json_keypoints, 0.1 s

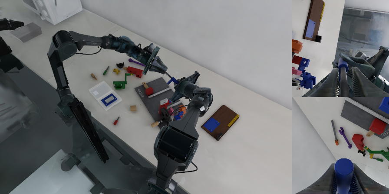R 364 -91 228, 42 69 -59, -88 13 -46, 17. L 368 -1 256, 25 -91 -33, 25 -27 93, 18. Camera -153 -356 907, 44 39 -81, 67 -75 0
{"right": {"points": [314.4, -173.3, 299.0, 380.5, -93.2, 236.2, 348.3, -88.2, 219.3]}, "left": {"points": [337.5, 108.4, 295.7, 372.3, -5.9, 274.0, 362.9, 4.2, 238.7]}}

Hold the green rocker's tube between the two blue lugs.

{"right": {"points": [314.3, -173.3, 299.0, 373.2, -92.1, 232.3, 355.6, -89.4, 223.1]}, "left": {"points": [333.6, 120.0, 299.2, 371.2, 2.3, 288.5, 355.7, 19.2, 230.4]}}
